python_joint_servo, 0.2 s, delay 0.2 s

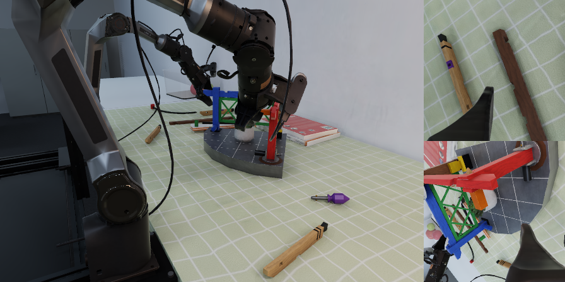R joints -8 74 -47 57 54 14, 302 -188 182, 43 59 -69, -64 -34 -69, 29. L joints 8 105 -74 -9 29 48, 466 350 109, 58 2 -81, -47 -81 -35, 77. Camera -46 -676 337, 42 84 -34, 89 -45 0
right.servo_j([-0.146, 1.292, -0.812, 0.991, 0.944, 0.236])
right.gripper.move(0.029)
left.servo_j([0.139, 1.832, -1.284, -0.155, 0.500, 0.838])
left.gripper.move(0.077)

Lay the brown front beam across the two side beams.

right.gripper.move(0.030)
left.servo_j([0.214, 1.880, -1.265, -0.315, 0.534, 0.776])
left.gripper.move(0.078)
